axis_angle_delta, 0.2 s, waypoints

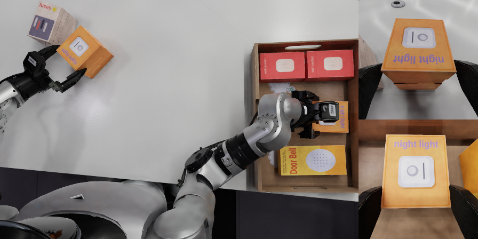R 203 -409 23, -3 -63 -77, -100 2 2, 64. L 331 138 82, 62 -61 -49, -69 -72 3, 76. Camera 147 -198 740, 7 13 -99, 1 -99 -13

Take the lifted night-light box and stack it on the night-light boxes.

right position: 0.1 0.1 2.8; rotation: -0.27 -0.76 0.59 1.5; gripper: 5.0
left position: -0.1 -0.1 2.3; rotation: -0.02 -0.88 -0.47 0.4; gripper: 7.8
